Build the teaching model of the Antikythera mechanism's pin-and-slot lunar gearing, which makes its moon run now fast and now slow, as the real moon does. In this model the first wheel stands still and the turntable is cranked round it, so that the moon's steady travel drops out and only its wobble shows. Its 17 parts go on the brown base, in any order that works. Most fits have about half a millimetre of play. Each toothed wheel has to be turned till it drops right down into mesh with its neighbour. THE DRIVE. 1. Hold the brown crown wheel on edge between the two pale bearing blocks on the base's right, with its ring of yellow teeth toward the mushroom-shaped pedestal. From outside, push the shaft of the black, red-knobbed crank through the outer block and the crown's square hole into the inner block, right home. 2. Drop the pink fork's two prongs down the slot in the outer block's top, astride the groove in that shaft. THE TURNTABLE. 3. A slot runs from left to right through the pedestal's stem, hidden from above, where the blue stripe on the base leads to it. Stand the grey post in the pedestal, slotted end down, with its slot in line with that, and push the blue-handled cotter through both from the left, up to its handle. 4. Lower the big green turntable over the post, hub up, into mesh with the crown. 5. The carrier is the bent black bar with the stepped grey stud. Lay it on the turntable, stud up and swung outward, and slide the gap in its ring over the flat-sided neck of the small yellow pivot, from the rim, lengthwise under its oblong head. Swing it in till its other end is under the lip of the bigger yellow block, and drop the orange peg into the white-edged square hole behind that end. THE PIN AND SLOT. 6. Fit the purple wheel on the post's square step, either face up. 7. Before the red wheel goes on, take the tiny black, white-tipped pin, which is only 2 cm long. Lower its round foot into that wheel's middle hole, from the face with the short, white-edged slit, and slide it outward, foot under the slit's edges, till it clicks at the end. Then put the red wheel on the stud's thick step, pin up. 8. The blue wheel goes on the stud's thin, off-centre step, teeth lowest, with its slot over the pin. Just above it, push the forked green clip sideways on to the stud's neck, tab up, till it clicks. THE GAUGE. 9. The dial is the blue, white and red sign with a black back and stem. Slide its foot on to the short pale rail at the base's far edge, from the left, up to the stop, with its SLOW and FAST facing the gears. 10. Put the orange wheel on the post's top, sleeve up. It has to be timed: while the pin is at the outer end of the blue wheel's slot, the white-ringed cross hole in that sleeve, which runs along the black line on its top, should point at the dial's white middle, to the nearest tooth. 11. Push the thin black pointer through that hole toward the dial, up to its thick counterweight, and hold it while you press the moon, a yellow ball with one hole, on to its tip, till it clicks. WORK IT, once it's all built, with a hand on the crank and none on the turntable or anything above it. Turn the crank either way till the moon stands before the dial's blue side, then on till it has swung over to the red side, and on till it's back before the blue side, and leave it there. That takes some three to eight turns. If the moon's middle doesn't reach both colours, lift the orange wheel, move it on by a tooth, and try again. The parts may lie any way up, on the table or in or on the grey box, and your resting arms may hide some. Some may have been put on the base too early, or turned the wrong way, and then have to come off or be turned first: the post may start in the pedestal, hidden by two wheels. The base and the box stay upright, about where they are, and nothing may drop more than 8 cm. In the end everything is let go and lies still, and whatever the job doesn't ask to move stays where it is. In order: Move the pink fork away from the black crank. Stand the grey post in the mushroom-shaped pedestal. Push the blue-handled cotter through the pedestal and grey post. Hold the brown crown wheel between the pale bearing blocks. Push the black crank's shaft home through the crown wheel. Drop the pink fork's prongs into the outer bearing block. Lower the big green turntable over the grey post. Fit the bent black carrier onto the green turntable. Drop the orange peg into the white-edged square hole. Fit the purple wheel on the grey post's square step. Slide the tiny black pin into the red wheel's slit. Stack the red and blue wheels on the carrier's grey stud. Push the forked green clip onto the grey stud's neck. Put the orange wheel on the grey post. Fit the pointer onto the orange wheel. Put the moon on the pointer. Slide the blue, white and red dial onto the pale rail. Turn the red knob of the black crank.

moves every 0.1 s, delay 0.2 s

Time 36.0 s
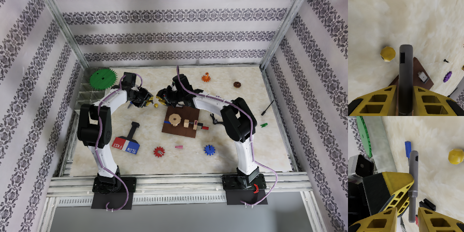C560 R474709393420553527547584474019 L466718397552577536553437557013

R487509489492497499500 L494510510499495498490
R490509491493497499500 L496509509500496499490
R493509493494498499500 L499509508500497499490
R496510494494498499500 L500509508
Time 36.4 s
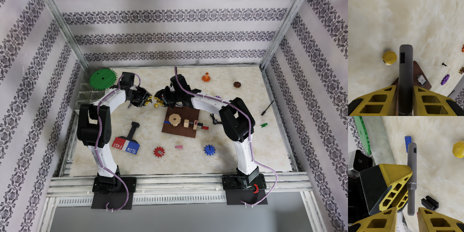C560 R471709391419553524547584472019 L464719398552577537551437559013

R496511494495498499500 L500509507
R496511494495498499500 L500509507
R496511495495498499500 L500508506
R497509495496498499500 L500505504
